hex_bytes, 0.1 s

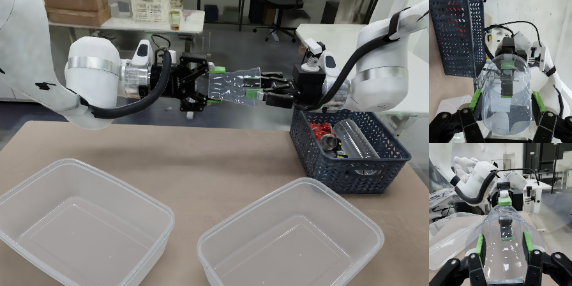R 98 324 642, -100 0 -1, -1 1 100, 54. L 36 325 647, 100 0 2, 0 -100 0, 67. Camera 573, 4 61 79, 100 -6 0

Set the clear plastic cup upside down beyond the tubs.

7FE8077F68008008007678097FA7F6800800800338
